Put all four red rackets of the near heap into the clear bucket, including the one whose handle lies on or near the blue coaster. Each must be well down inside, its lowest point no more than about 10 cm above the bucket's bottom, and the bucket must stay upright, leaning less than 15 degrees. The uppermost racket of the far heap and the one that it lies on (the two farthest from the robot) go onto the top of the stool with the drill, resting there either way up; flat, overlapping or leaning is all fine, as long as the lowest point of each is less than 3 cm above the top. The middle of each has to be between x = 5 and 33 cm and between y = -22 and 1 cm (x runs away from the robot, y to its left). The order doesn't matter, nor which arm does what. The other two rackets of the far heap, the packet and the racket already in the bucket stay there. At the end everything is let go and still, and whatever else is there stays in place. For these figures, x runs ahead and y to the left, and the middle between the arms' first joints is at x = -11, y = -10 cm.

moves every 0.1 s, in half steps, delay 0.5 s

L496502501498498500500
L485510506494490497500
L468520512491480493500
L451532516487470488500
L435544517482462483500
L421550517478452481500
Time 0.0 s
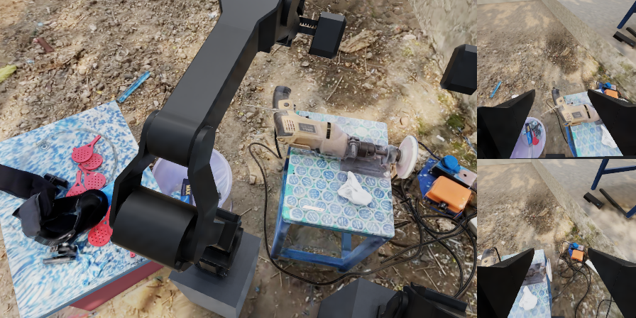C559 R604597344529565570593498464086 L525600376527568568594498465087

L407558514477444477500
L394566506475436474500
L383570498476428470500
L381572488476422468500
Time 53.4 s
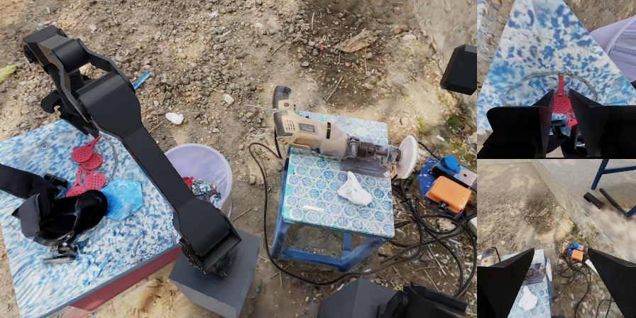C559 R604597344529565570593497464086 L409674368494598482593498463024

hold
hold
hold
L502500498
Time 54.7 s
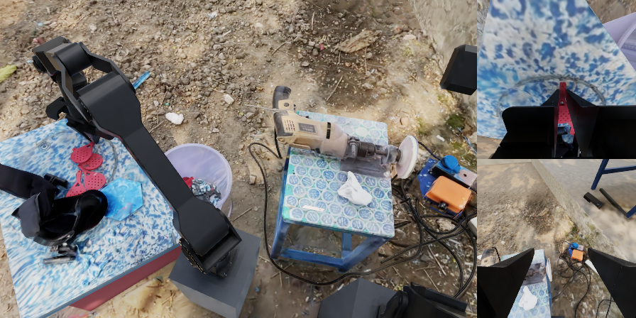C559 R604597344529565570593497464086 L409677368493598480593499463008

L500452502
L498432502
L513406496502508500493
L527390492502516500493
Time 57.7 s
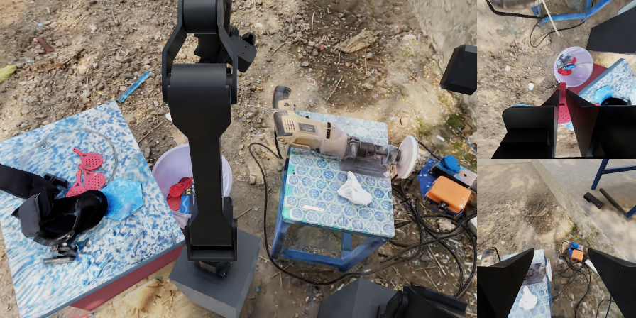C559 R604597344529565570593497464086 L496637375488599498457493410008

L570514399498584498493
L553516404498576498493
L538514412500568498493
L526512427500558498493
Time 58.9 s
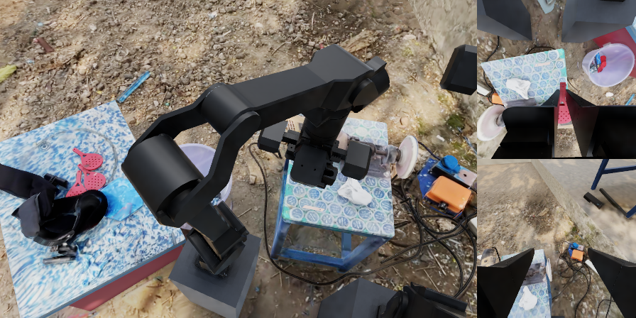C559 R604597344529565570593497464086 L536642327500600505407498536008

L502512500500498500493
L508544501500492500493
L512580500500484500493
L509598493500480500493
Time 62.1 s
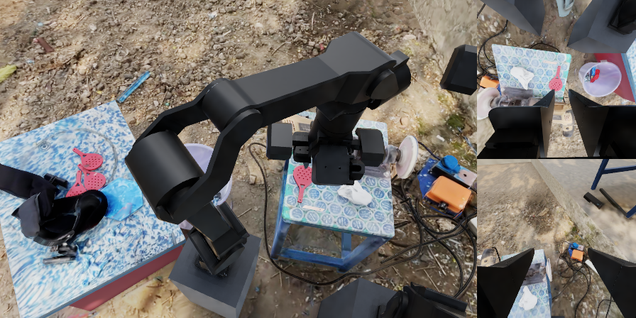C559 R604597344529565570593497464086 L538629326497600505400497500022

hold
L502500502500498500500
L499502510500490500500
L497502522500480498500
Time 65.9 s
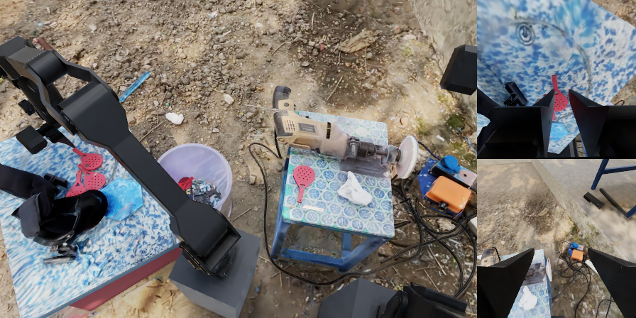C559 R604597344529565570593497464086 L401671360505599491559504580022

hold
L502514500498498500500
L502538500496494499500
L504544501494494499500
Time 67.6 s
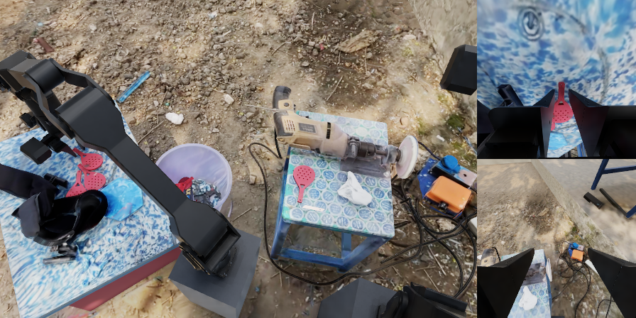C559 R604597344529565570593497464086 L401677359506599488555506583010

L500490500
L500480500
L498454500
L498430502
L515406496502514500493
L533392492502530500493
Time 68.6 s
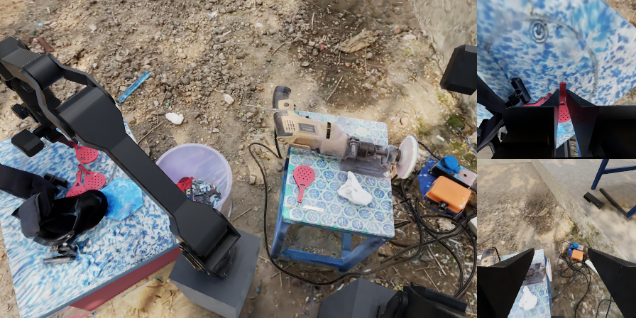C559 R604597344529565570593497464086 L402665359507599488557506582008

L555458483500524500493
L519484496500508500493
hold
hold
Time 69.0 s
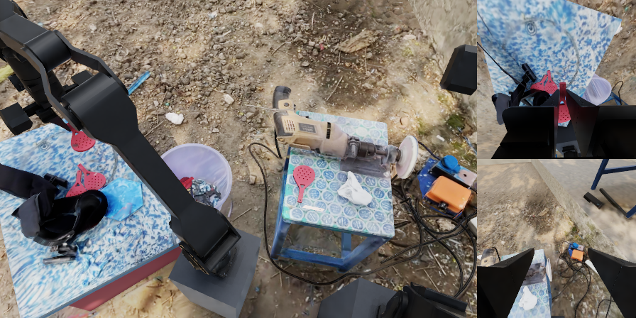C559 R604597344529565570593497464086 L414645355504599488577504563008

hold
L504498503500502500493
L515498510502510500493
L531498524502522500493
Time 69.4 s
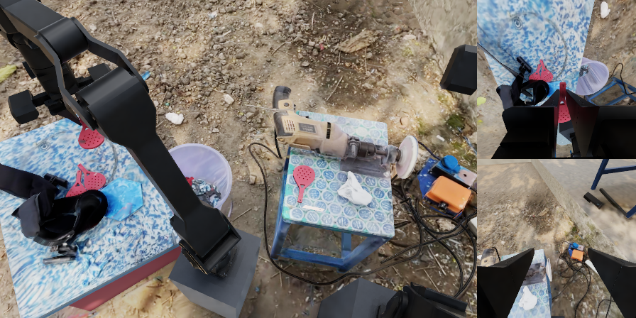C559 R604597344529565570593497464086 L421639354504599488584504554008

L550498535500534500493
L567496543500544500493
L585496546500554498493
L598498548500562498493
L613498546500570498493
L628498542500578498493
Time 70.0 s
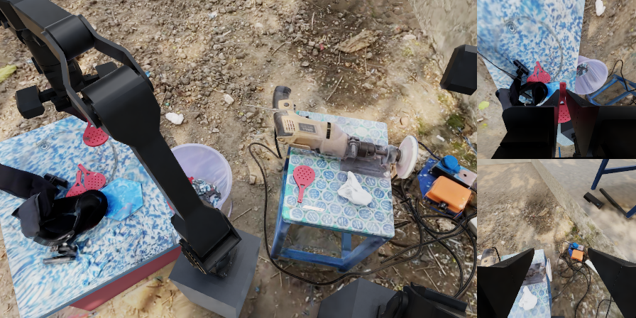C559 R604597344529565570593497464086 L426639358502599488590503543008

L637498531500584498493
L645500520500588498493
L651502506500592498493
L654502493500596498493
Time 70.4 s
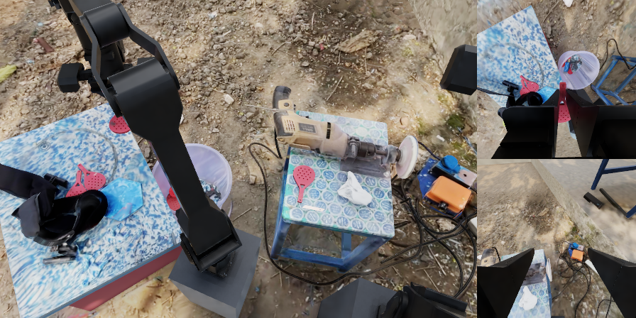C559 R604597344529565570593497464086 L445639368499599489600501503008

L650504478500600498493
L647504462498600500493
L641506447498600500493
L632508433500600500493
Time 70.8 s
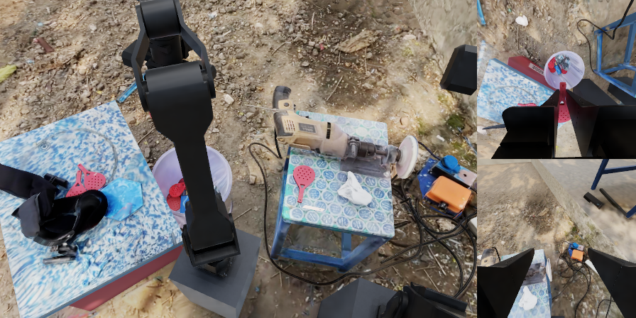C559 R604597344529565570593497464086 L474638372495599491583499444008

L619512425500600498493
L606512418498598500493
L591512411498594500493
L577512408500590500493
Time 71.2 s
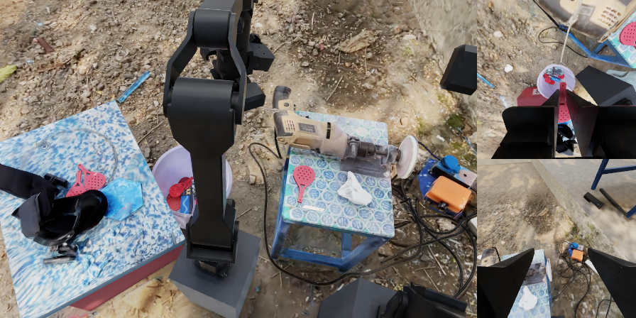C559 R604597344529565570593497464086 L505639365492600495528497404008

L563514410500586500493
L550514412500582500493
L537514418500574500493
L528512425500566500493
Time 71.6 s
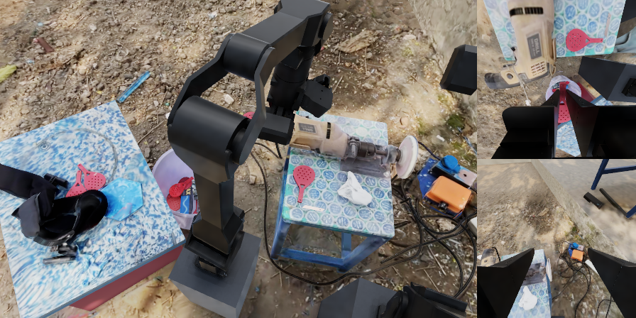C559 R604597344529565570593497464086 L526641349492600500460496408008

L521510434500558502493
L514510445500550500493
L508508457500540500493
L505506466500528500493
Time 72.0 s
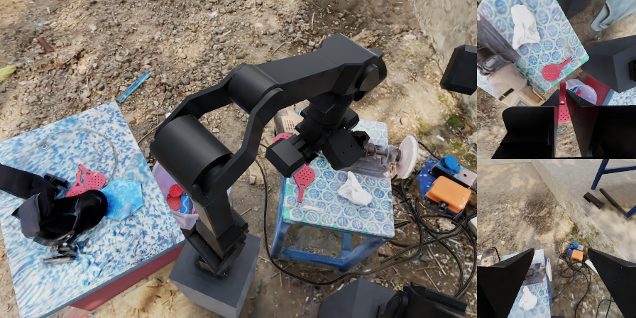C559 R604597344529565570593497464086 L537644331494600504416497445008

L503502480500516500493
L501502492500506500493
hold
hold
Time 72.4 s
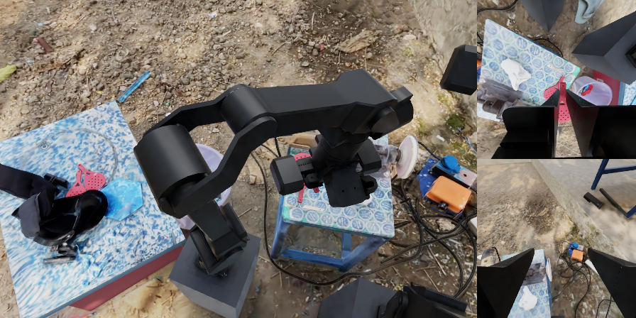C559 R604597344529565570593497464086 L540646320495600505402496478008

hold
hold
L505518511
L512560530
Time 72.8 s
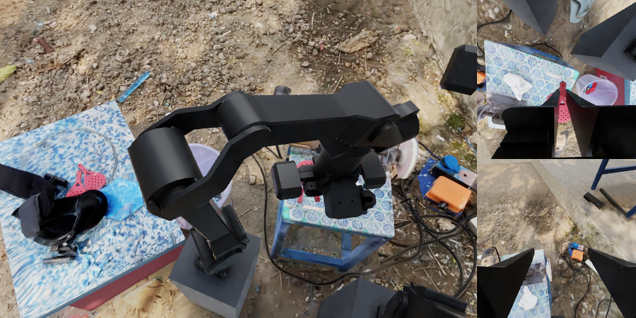C559 R604597344529565570593497464086 L540646317496600505401497484008

L512594544
L507582537
L502538516
L501508504
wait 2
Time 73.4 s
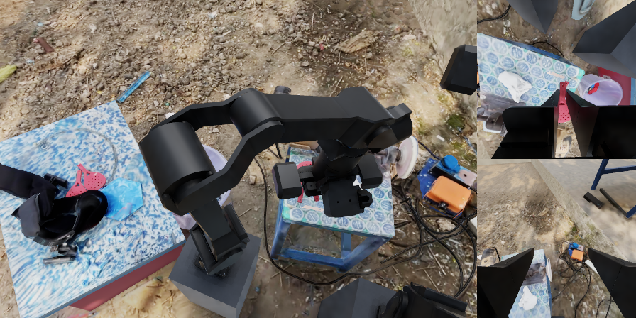C559 R604597344529565570593497464086 L542657322496600505401497484008

hold
L500500498500500500517
L500500500500500500517
L502500500500500500515
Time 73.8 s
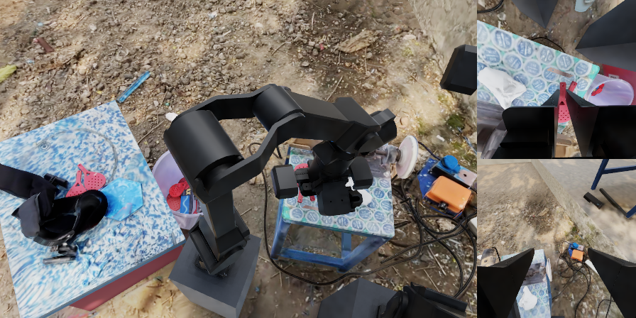C559 R604597344529565570593497464086 L542662324496600505401497485008

hold
hold
hold
hold
hold
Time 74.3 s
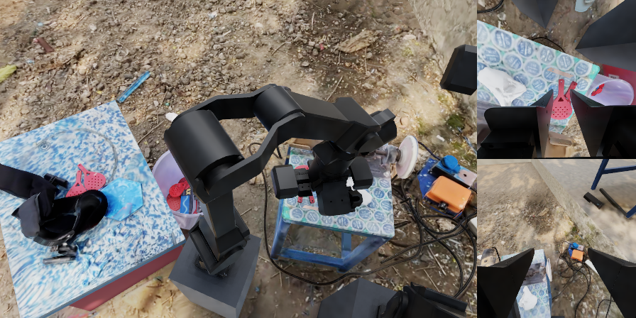C559 R604597344529565570593497464086 L542662324496600505401497485025

L500486500
L500472500
L500442500
L500420500
L500404500
L498402500
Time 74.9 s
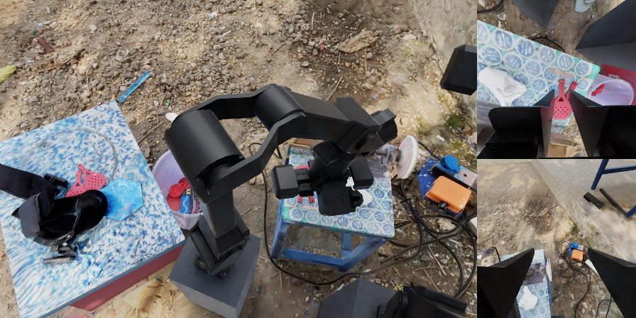C559 R604597344529565570593497464086 L542661325496600505401497485022

L500440500
L500480500
hold
hold
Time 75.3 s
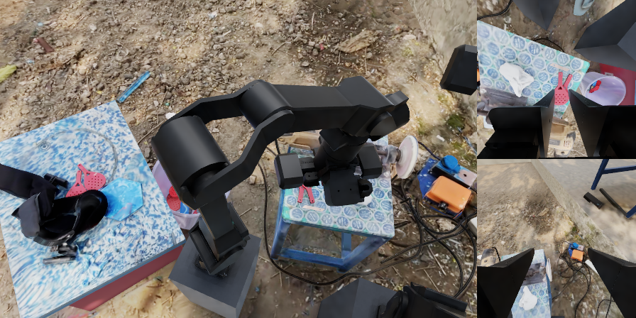C559 R604597344529565570593497464086 L542647325495600505401496485022

hold
hold
hold
hold
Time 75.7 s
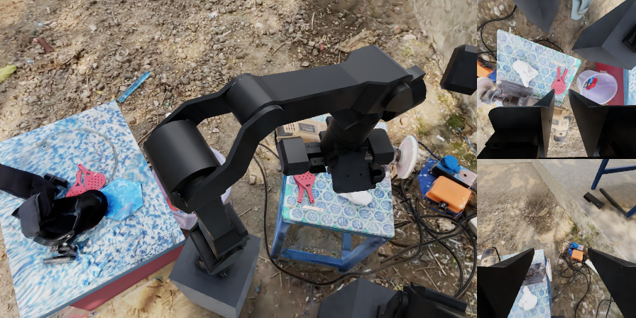C559 R604597344529565570593497464086 L543639325496600505401497485022

hold
hold
hold
hold
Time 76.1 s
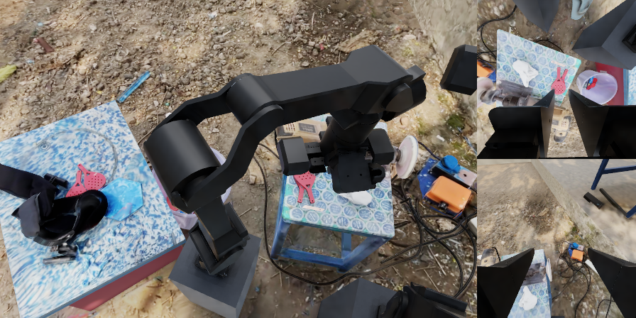C559 R604597344529565570593497464086 L543639325496600505401497485022

hold
hold
hold
hold
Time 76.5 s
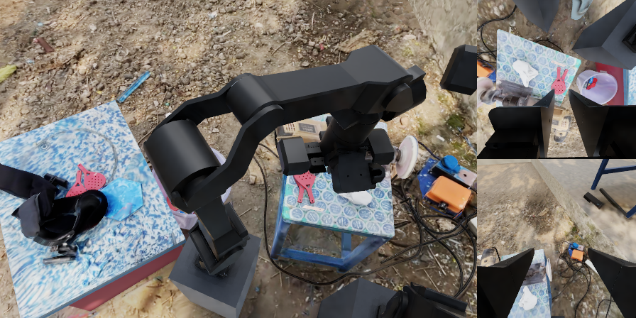C559 R604597344529565570593497464086 L543639325496600505401497485022

done
